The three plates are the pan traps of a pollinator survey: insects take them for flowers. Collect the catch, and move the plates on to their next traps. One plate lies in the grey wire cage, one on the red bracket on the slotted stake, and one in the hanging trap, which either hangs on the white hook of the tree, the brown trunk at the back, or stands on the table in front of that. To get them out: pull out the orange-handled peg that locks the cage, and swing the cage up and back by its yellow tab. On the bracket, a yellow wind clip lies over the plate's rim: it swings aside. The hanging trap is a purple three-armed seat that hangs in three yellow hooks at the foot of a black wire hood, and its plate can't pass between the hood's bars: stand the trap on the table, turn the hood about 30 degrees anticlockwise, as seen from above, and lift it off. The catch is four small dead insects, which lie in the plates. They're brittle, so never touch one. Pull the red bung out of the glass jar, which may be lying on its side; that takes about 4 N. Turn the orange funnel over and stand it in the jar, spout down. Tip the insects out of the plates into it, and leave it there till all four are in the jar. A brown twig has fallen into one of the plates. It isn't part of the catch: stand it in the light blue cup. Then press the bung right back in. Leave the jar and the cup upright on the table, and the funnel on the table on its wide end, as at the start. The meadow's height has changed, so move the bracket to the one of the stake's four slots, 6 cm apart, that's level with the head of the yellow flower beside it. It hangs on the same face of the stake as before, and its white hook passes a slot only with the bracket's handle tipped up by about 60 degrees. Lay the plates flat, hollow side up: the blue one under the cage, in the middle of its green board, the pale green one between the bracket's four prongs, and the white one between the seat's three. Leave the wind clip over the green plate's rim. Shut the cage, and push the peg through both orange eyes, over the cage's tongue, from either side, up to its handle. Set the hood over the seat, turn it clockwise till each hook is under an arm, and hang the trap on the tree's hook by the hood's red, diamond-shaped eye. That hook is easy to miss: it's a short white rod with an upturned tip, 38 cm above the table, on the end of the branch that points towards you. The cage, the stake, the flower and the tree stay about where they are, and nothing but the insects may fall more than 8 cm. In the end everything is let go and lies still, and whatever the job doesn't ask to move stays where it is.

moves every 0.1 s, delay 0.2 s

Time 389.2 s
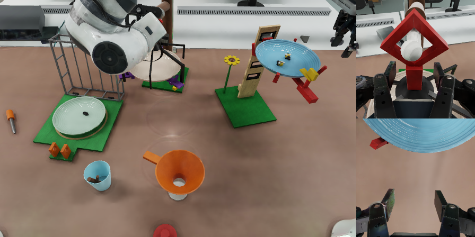C549 R634597408500600501488499599054e635511288 L488599433517536592598500482054e398519310

L498507497
L498507496
L498507496
L498507496
L498507496
L498507496
L498507496
L498507496
L498506496
L498505497
L498502498
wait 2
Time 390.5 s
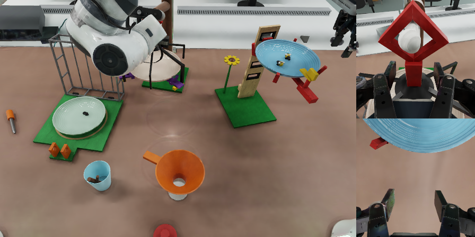C549 R634597408500600501488499599054e635511288 L488601432517537592598501482054e398520310

hold
L497498491
L495496483
L493493473
L490488466
L478485464496501500500
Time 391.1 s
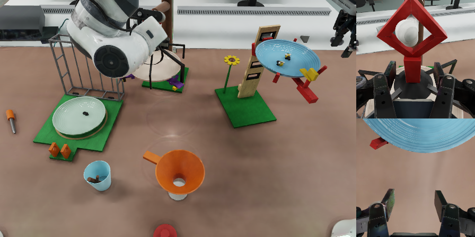C549 R634597408500600501488499599054e635511288 L488602431516537591598501482054e398519309

L467484465491501500500
L453486474484503501500
L446488482479504502500
L453488491483504502500
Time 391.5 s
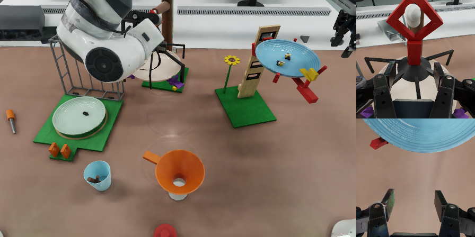C549 R634597408500600501488499599054e635511288 L485601422516542589599499483054e394516304

L452488494483505501493
L457492491482505501493
L468494490486505501494
L476492492492505500500
